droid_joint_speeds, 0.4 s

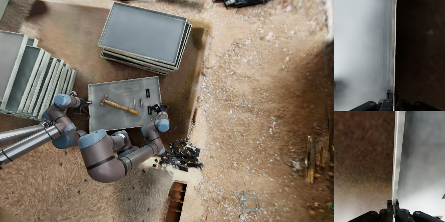R joints 39 -86 143 -159 -54 -69, 472 -354 76, 57 25 -78, -39 92 0, 4. L joints 59 -114 149 -129 -85 -54, 309 237 72, 11 4 -99, -39 92 -1, 4. Camera 283 -453 1211, 13 4 -99, 28 -96 0

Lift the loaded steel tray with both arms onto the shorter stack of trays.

[0.02, -0.16, 0.02, 0.04, -0.04, 0.18, 1.00, 0.19, 0.16, -0.20, 0.03, -0.02, 0.31, 1.00]
